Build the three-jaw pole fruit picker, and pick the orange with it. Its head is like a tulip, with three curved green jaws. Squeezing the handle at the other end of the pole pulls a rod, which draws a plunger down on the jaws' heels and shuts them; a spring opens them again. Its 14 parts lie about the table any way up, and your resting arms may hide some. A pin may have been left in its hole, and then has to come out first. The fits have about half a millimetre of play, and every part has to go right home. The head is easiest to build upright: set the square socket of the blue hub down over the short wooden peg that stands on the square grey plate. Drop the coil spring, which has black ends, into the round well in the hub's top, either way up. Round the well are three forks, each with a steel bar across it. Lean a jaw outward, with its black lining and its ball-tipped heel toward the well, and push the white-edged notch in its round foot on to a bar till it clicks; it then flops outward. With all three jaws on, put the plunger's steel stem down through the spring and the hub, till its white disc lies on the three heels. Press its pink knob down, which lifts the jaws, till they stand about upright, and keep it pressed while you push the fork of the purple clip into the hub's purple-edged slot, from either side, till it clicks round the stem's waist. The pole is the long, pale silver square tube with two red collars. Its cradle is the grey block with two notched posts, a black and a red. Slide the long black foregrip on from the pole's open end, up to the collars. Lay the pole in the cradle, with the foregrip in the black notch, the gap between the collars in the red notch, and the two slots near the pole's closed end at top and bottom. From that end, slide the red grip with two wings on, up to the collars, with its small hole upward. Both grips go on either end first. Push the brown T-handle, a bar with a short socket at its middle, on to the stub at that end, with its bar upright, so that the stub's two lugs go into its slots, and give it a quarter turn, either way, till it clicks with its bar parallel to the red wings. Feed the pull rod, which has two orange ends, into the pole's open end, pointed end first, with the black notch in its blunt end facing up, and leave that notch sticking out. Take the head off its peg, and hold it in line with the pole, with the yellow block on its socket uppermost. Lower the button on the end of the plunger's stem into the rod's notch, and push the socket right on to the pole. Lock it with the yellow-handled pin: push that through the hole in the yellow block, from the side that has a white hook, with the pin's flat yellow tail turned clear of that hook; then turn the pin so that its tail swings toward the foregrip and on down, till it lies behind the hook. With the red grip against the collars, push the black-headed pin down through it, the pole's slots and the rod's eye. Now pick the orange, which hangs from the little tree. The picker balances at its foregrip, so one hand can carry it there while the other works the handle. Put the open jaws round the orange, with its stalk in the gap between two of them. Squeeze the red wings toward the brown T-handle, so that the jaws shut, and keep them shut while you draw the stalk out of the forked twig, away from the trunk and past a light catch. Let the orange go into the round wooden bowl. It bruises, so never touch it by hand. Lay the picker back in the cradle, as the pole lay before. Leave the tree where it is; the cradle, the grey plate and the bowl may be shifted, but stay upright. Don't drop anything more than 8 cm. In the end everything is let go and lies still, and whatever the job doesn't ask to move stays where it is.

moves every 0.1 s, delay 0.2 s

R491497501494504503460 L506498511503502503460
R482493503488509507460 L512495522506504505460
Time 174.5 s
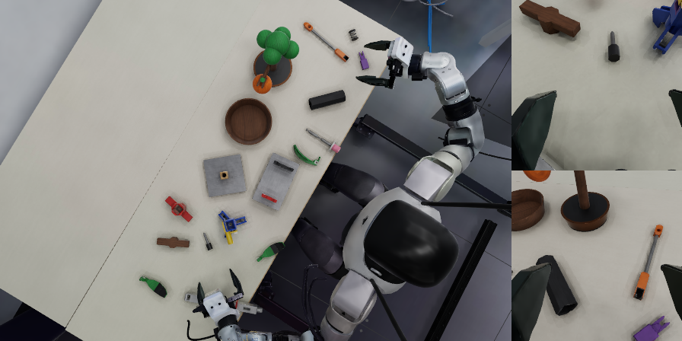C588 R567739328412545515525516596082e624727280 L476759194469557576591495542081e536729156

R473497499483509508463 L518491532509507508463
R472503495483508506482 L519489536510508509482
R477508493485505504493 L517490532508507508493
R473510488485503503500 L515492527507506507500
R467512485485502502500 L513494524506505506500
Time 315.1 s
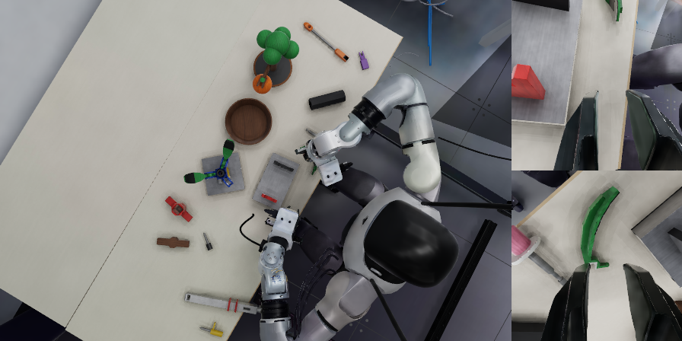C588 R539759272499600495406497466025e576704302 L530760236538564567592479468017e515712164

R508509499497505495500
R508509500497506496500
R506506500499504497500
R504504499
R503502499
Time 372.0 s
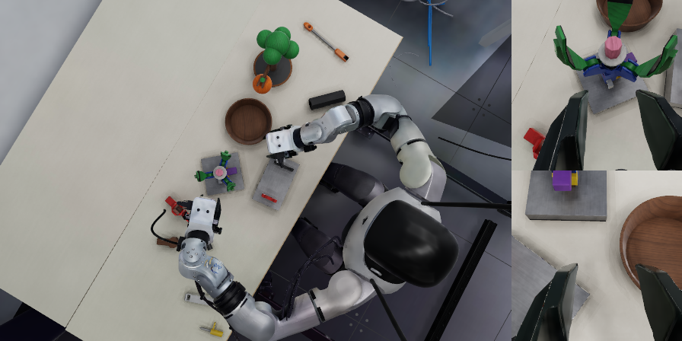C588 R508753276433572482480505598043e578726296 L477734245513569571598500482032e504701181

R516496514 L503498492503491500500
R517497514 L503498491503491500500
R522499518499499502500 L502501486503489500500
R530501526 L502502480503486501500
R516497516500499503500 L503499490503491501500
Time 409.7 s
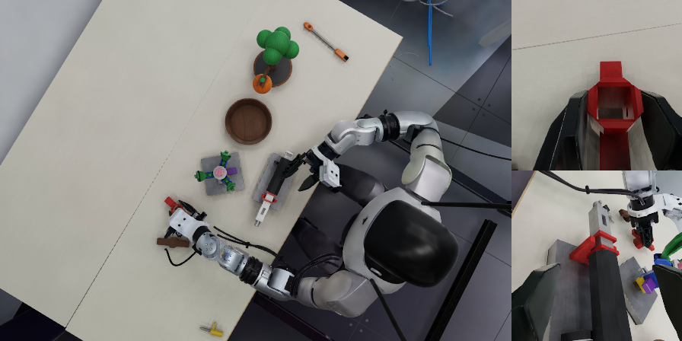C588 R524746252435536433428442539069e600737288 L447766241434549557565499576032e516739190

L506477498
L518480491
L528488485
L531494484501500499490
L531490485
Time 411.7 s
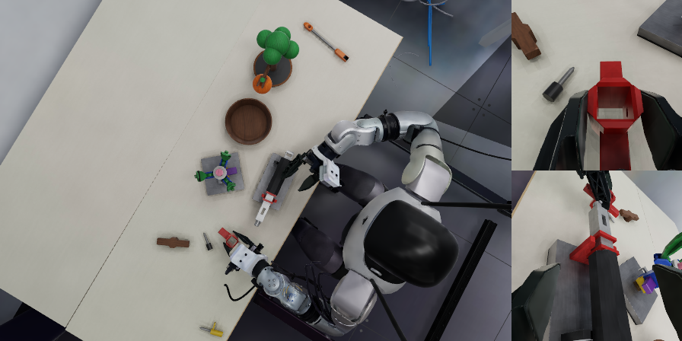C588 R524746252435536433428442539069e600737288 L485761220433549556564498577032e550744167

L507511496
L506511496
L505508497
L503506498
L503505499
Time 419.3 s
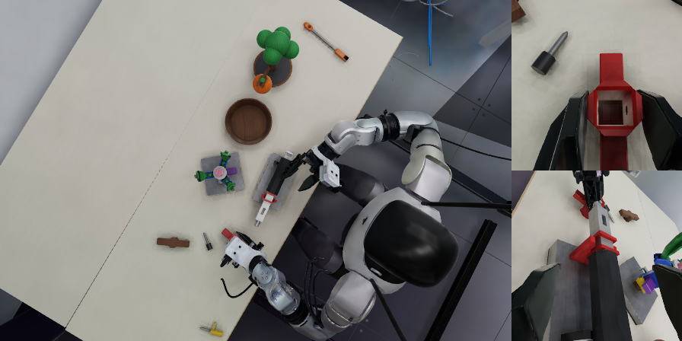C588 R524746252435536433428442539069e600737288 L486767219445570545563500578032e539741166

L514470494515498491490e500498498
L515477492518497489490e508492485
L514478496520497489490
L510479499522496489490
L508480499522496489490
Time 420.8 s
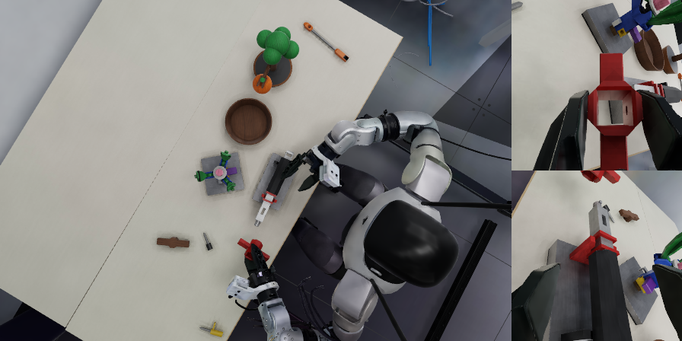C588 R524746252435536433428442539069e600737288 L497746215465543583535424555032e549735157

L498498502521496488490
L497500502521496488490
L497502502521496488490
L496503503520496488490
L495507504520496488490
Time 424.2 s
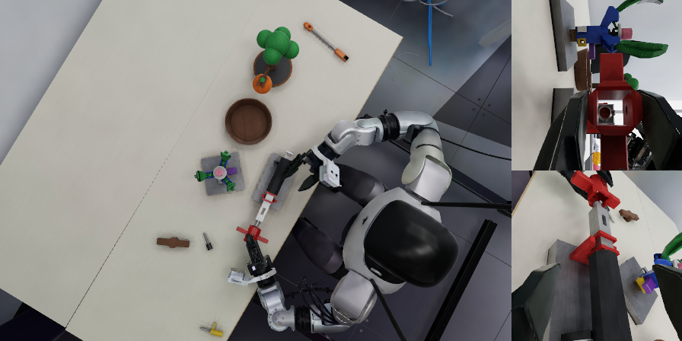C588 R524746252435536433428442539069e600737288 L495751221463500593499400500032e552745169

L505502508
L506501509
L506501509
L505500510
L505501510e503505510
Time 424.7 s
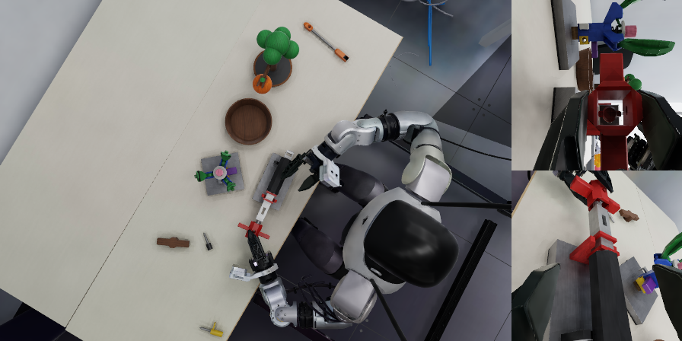C588 R524746252435536433428442539069e600737288 L496752224462501593499400501032e553746171

L505501509e503505510
L505501508
L506501509
L505501509
L505501510
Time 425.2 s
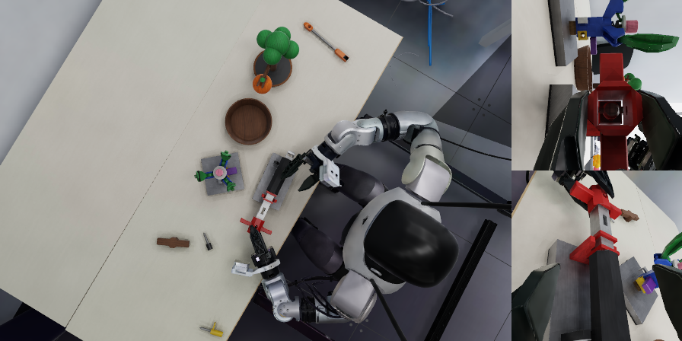C588 R524746252435536433428442539069e600737288 L497752226462500592499400500032e555748174

L506501511
L505501510
L505501510
L505501510
L506501510
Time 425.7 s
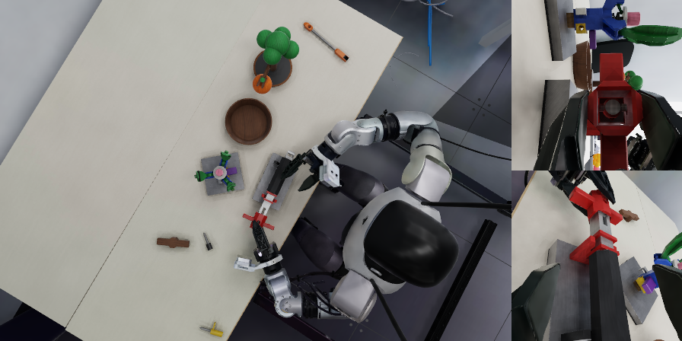C588 R524746252435536433428442539069e600737288 L499752229462501593499400500032e556749176

L506500511
L506501511
L506501510
L506501510
L506501511e503503511
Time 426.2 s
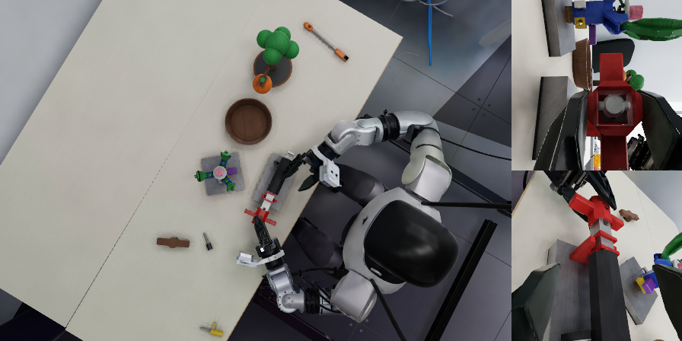C588 R524746252435536433428442539069e600737288 L500752232462501593499400500032e558749178

L506501511e503503512
L505501510
L505500510
L505500510
L506500511
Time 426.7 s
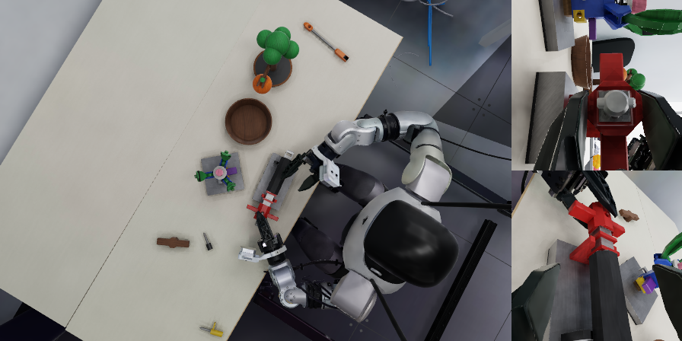C588 R524746252435536433428442539069e600737288 L502752235462501593499400500032e559750181

L506500512
L506500512
L505500509
L504500507
L500500500500500500490
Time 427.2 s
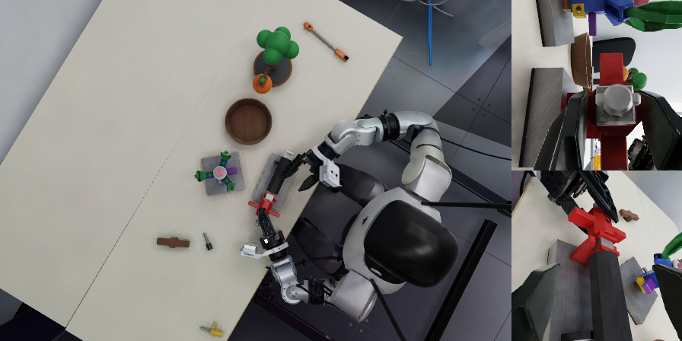C588 R524746252435536433428442539069e600737288 L503752237461501592499400501032e560750183

hold
hold
L501500502
L501500502
L502500502
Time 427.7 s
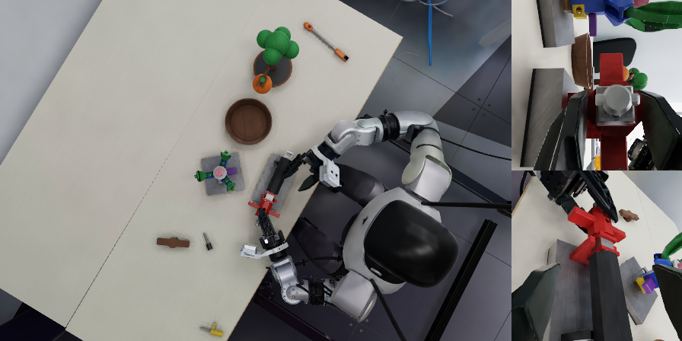C588 R524746252435536433428442539069e600737288 L503752237462501592500400501032e560750183

L502501502
L501501501500500500514
L501501501500500500509
L501501501500501500506
L502502501
L501502500
hold
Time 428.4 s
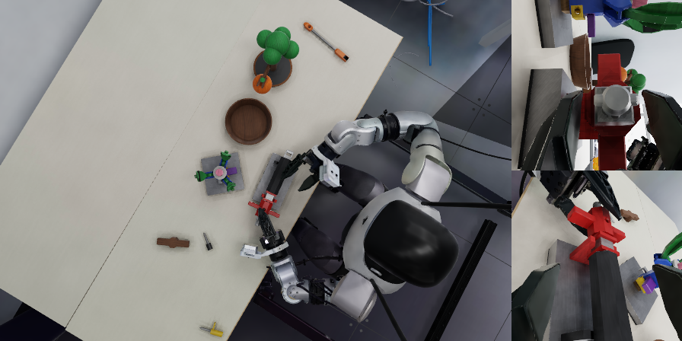C588 R524746252435536433428442539069e600737288 L502752237461500592500400500041e561750183

hold
hold
L506500486
L511500472
L509498476
L500494481495500504500
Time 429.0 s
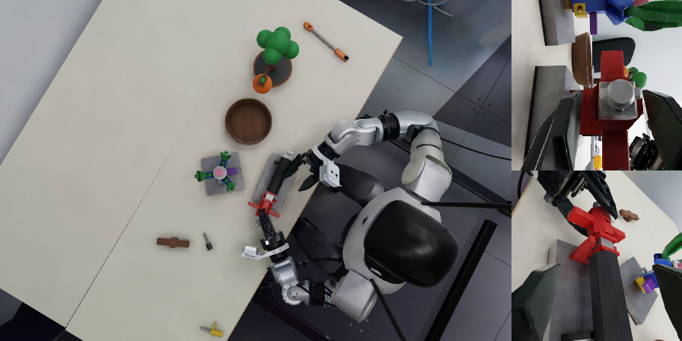C588 R524746252435536433428442539069e600737288 L504753235462501592499400501041e561750182

L494493482490501506500
L488494484484502510500
L484494490483502511500
L482495494483502514500
L482496494484502515500
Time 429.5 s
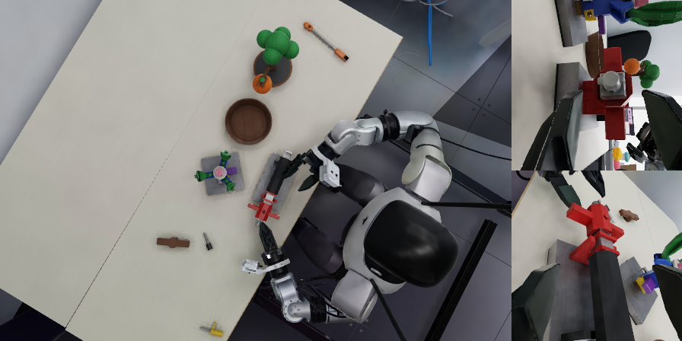C588 R524746252435536433428442539069e600737288 L504752228465512593507401515041e560747174

L482499493483502516500
L482500493483502516500
L482499493485502518500
L483499494485502519500
L483500494486503519500
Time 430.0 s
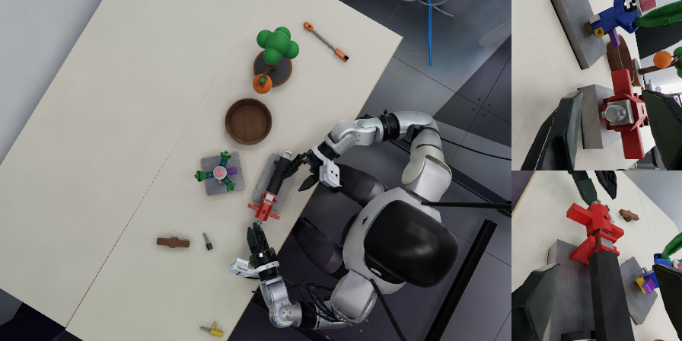C588 R524746252435536433428442539069e600737288 L498751227466526590530412537041e552746171

L484499495486504519500
L483500494487504520500
L484499495488504521500
L484499495488504521500
L484498495488505521500
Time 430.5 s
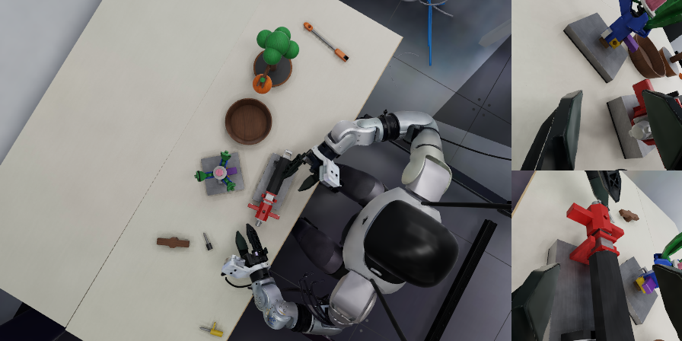C588 R524746252435536433428442539069e600737288 L493752226464534587555432549041e546744167

L485498495488505521500
L485499495489505521500
L484499494489506521500
L483499494489506522500
L483499494489506522500
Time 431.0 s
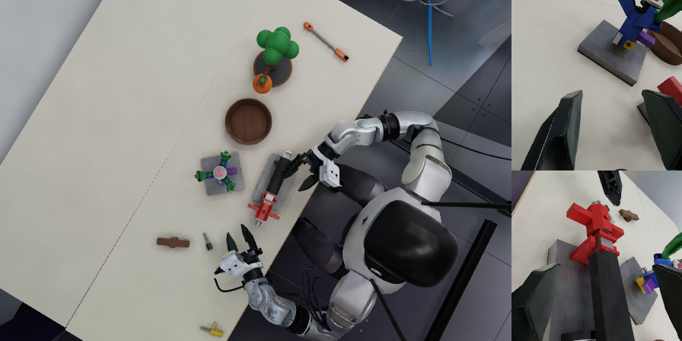C588 R524746252435536433428442539069e600737288 L489753225462537585576460551041e543741164

L484498494490506522500
L488498494493504515500
L489497495494504513500
L488497495493504514500
L487497495493504515500
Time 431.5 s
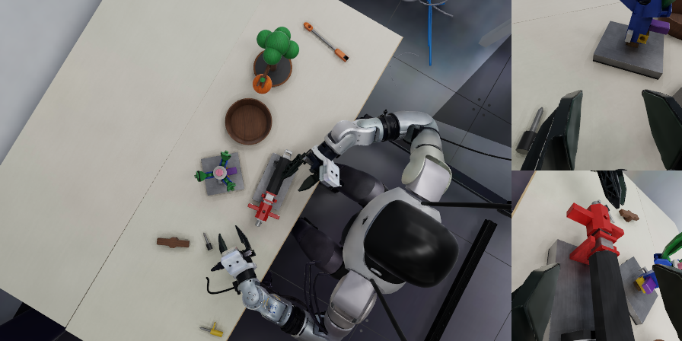C588 R524746252435536433428442539069e600737288 L485755225462538584588488546041e541738162

L488497495493505516500
L487497495493506516500
L488496495493505515500
L490496495496502510500
L493495496498500506500
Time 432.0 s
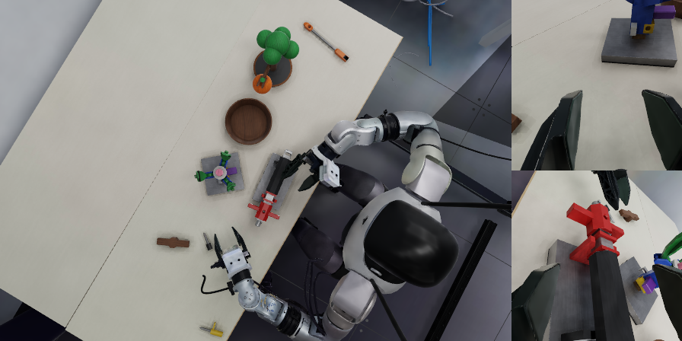C588 R524746252435536433428442539069e600737288 L482756224463538584592508537041e539737161

L494495496499499503500
L494495497499499503500
L494495497499499503500
L494495496499499503500
L495496496
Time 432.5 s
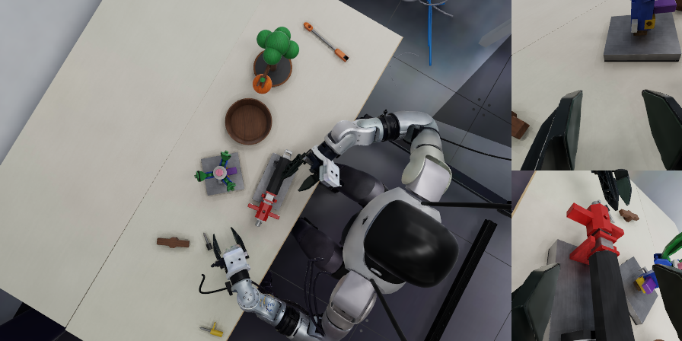C588 R524746252435536433428442539069e600737288 L482756224463539584593513535041e538737161

L496496497
L498498499
hold
hold
L496500499497503506500
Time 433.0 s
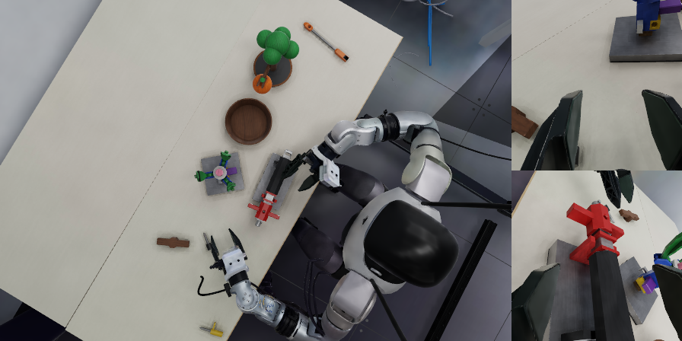C588 R524746252435536433428442539069e600737288 L481755223462539584592515535041e538736161

L492501498493507513500
L491502498490510517500
L492504499489511517500
L492504499489511517500
L492505499489511516500
L493505498489512516500
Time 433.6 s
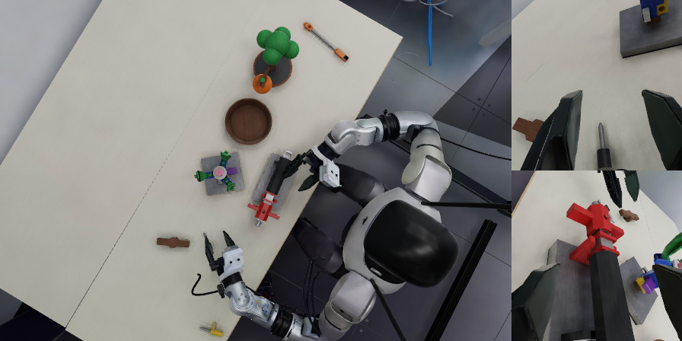C588 R524746252435536433428442539069e600737288 L477756222462540584590538522041e535735162

L493505498488512516500
L493505498488512516500
L492506498487512515500
L492506498487512515500
L492506497487511515500
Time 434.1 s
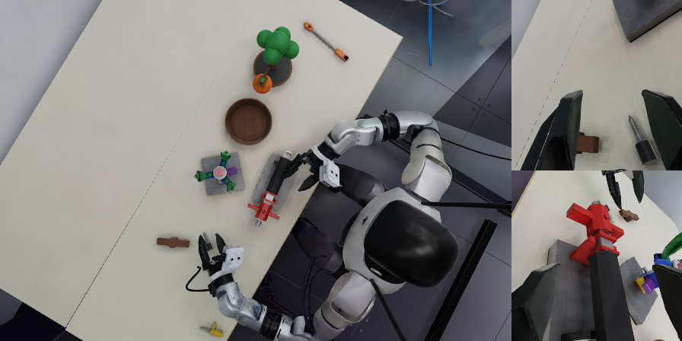C588 R524746252435536433428442539069e600737288 L472758220466545583578562499041e529733163

L492506497487511514500
L492506497486512514500
L491505497486512513500
L492506497485511513500
L492507497485511512500
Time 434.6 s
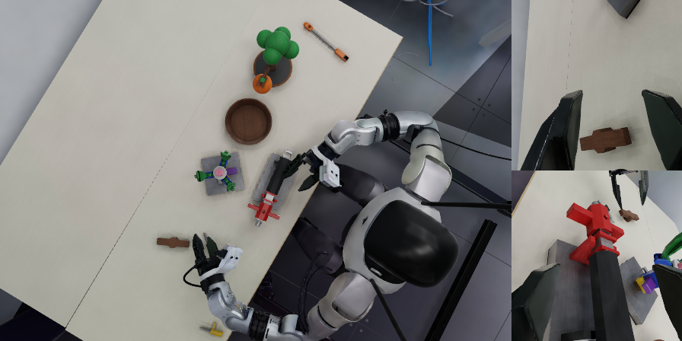C588 R524746252435536433428442539069e600737288 L468759218469553578559576472041e522729165

L492506497484511512500
L491506496484510512500
L491507495483510512500
L491506496482509511500
L490506496482509511500
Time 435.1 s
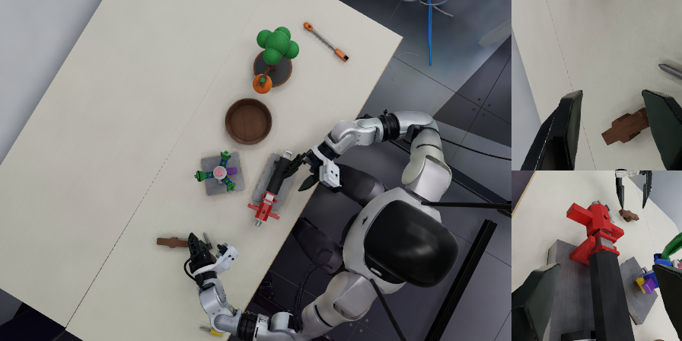C588 R524746252435536433428442539069e600737288 L463761216469565570536576446041e516725168

L490506496482509510500
L490506495481509510500
L490506495480508509500
L490506495480507509500
L489505495480507509500
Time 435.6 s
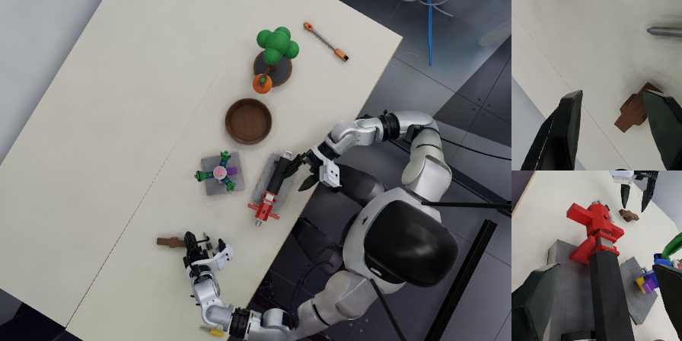C588 R524746252435536433428442539069e600737288 L458763214467576555514562423041e512721171

L489505494479506509500
L489505495479505509500
L489505495478505508500
L489505497480504507500
L490505497481503506500
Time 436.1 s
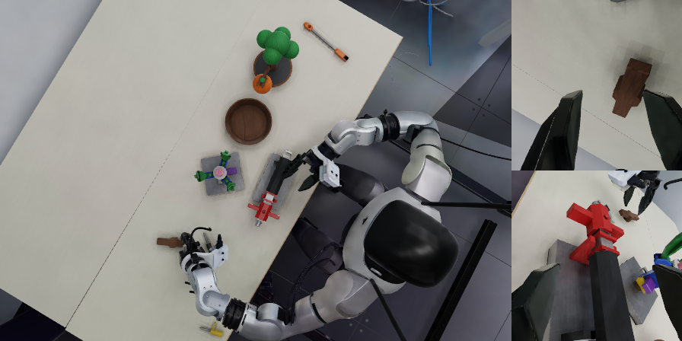C588 R524746252435536433428442539069e600737288 L453764212461585534499536407041e508718175

L492506495484502505500
L492504496486501505500
L491503497486501505500
L491503498485501505500
L493501498490500503500
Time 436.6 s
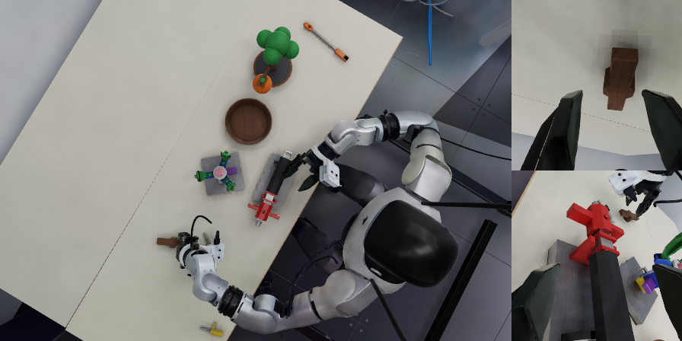C588 R524746252435536433428442539069e600737288 L449766210455588514492512401041e506717180

L496501497495499502500
L497499499
L498498502
L498498502
L498498503
